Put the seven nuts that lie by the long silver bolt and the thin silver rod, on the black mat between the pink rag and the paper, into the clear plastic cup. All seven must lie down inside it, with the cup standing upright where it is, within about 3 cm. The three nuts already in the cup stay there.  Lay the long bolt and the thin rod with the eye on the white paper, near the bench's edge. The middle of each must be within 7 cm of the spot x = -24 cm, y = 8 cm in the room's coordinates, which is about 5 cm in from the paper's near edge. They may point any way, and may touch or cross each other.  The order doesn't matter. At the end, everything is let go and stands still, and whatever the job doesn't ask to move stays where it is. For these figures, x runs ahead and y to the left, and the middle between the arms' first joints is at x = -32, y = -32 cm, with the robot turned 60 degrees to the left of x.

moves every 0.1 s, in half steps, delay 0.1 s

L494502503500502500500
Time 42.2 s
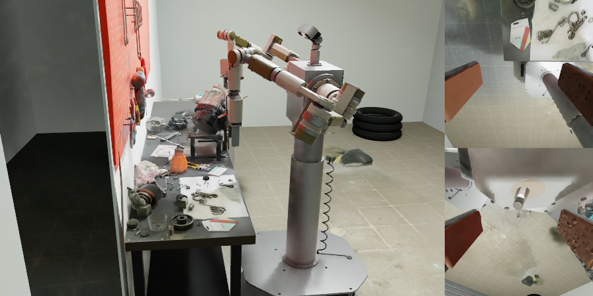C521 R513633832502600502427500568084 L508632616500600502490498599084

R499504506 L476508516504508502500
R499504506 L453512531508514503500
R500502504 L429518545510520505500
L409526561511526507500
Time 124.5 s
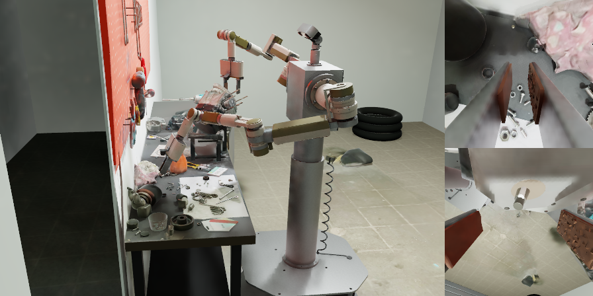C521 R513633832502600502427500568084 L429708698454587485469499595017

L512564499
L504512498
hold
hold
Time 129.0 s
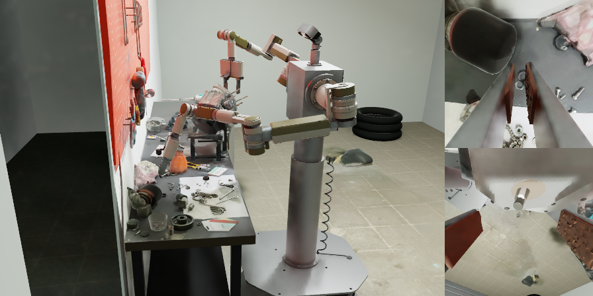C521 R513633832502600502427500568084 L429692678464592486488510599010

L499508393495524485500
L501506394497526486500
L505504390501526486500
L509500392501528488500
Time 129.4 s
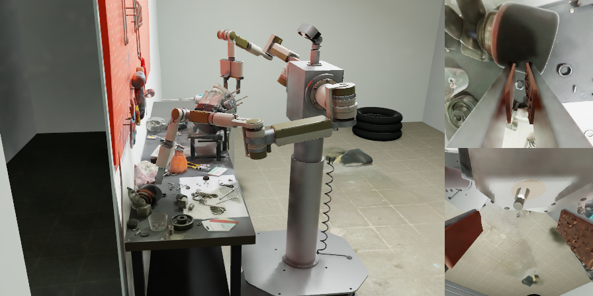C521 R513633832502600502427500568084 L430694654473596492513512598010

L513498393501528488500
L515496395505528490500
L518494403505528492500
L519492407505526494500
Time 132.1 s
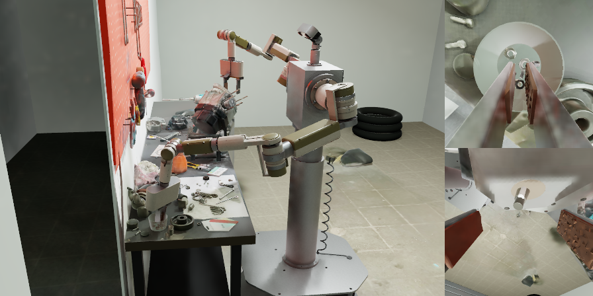C521 R513633832502600502427500568084 L436714612483597515563499578010

L502498502500502500509
L502488498
L505476494
L505472494
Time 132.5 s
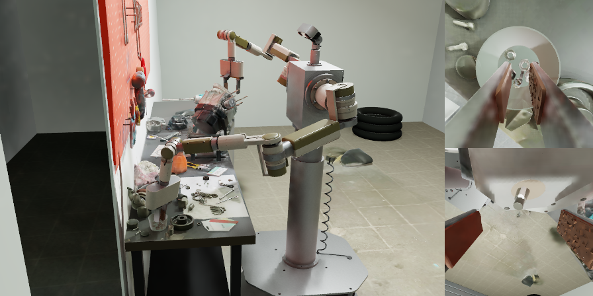C521 R513633832502600502427500568084 L436711612483597515563499577019

L502482496
L500494500
hold
hold
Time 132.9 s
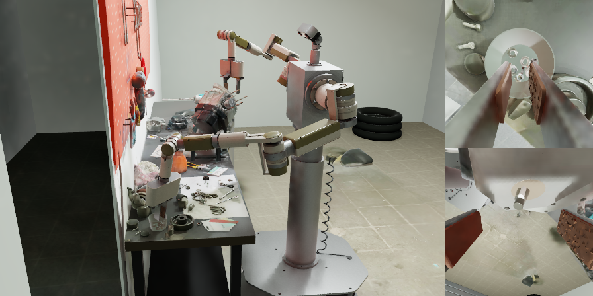C521 R513633832502600502427500568084 L436709611483597515563500577019

hold
L505470494
L513412487
L516402483
L505448488
L500490496
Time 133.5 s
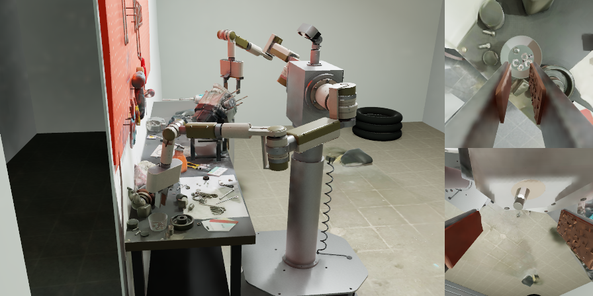C521 R513633832502600502427500568084 L438693609482597514563500578019

hold
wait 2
L490502539504508502500
L474508642511530507500
L468512756521554512500
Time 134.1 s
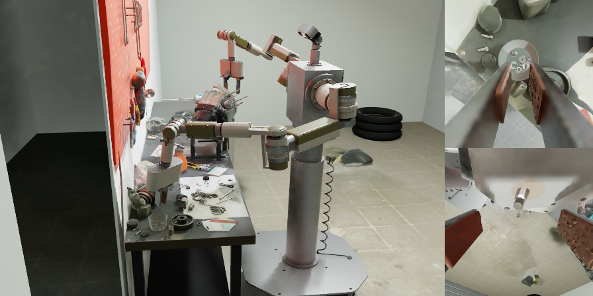C521 R513633832502600502427500568084 L437694616481597518567499574019

L481508830529566515500
L506500842530564517500
L530492804528554517500
L529492694517534512500
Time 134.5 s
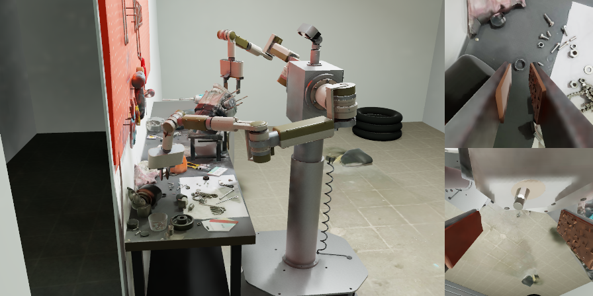C521 R513633832502600502427500568084 L435694683485588545594498535019

L515496574506512503500
L503498514
hold
hold
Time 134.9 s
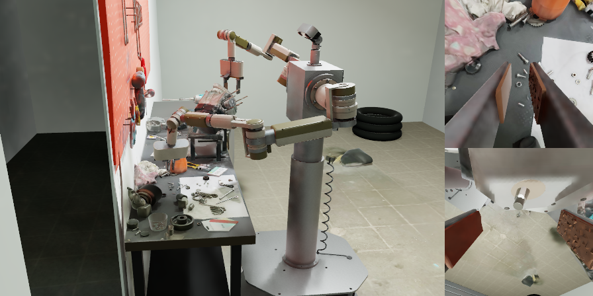C521 R513633832502600502427500568084 L437693700487585552597499526019

hold
L498546500
L498630500
L504646498
L508574501
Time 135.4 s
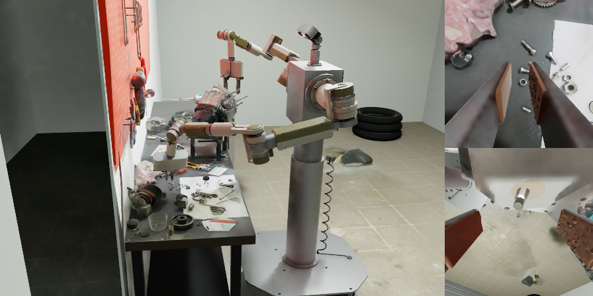C521 R513633832502600502427500568084 L437710699486585551597500526019

L504514502
hold
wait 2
L500502502
L500504502
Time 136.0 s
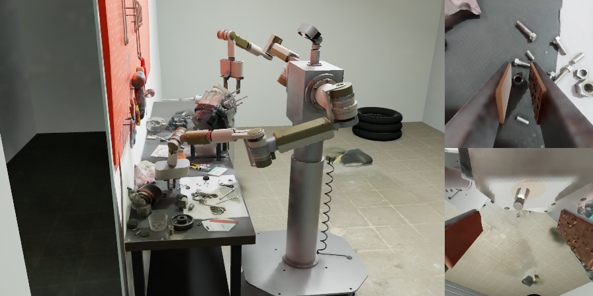C521 R513633832502600502427500568084 L438717699487585551597499526019

L500506500
L502506500
L502504502
L498506500
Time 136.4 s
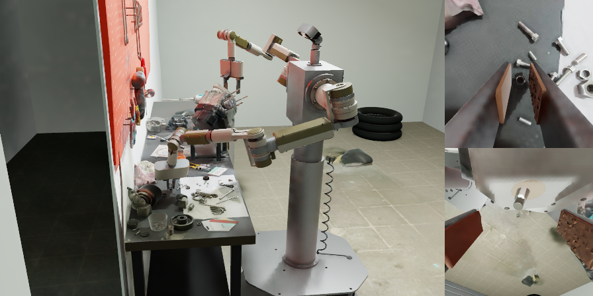C521 R513633832502600502427500568084 L437717699487585551597499526019

L500506500
L500504500
L500504502
L500506502
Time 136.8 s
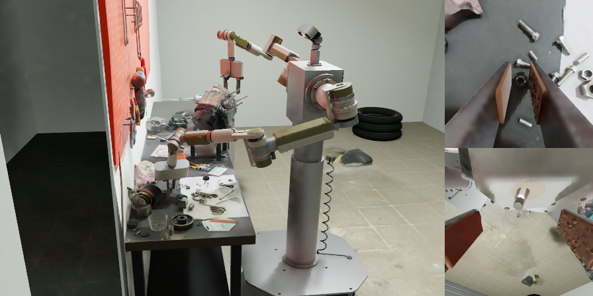C521 R513633832502600502427500568084 L437717699487585551597500526019

L502506502
hold
hold
hold
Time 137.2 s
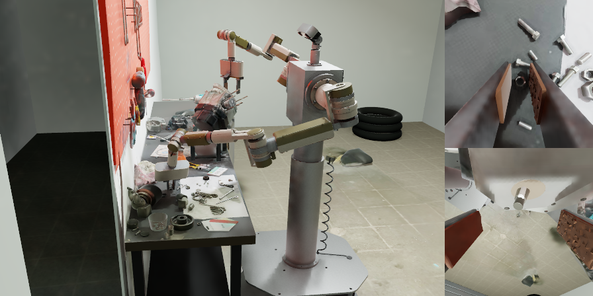C521 R513633832502600502427500568084 L437718700487585551597499526019

hold
L500500500500500500488
L500502498500500500488
hold
hold
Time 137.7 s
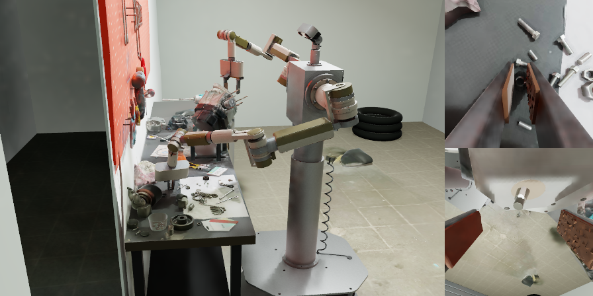C521 R513633832502600502427500568084 L437718700487585551597499526012

L500500500500500500495
hold
L499478490
L503428468
L511394451
L510410457
